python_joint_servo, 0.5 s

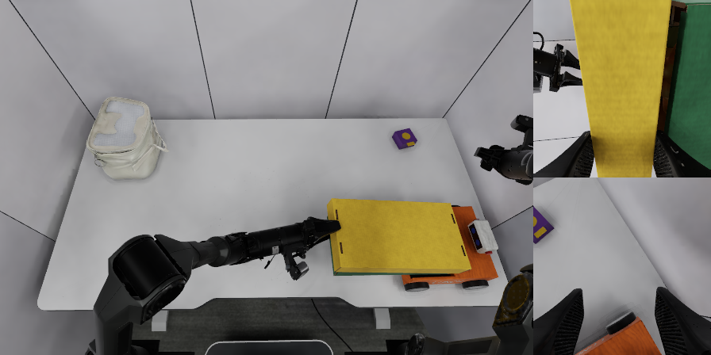R joints -27 94 -81 -1 46 1, 388 -513 234, 51 -27 -82, -47 -88 0, 49. L joints -47 117 -53 36 -58 76, 261 -134 153, 23 -97 -11, 0 11 -99, 42. Camera 10 19 856, 49 -1 -87, -1 -100 0
right.servo_j([-0.474, 1.643, -1.408, -0.018, 0.804, 0.009])
right.gripper.move(0.049)
left.servo_j([-0.819, 2.048, -0.931, 0.625, -1.014, 1.320])
left.gripper.move(0.042)

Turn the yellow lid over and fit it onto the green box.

right.gripper.move(0.050)
left.servo_j([-0.812, 2.043, -0.920, 0.642, -1.016, 1.315])
left.gripper.move(0.057)
